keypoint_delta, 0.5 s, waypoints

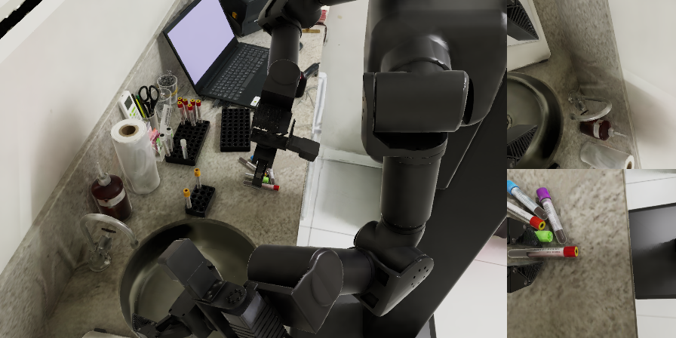R 12 913 775, -16 99 4, -24 0 -97, 18. L -172 691 336, -69 58 44, 55 1 84, 103. Camera 932, 0 74 67, 100 0 0

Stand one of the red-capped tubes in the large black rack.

R500501500496500483505500517
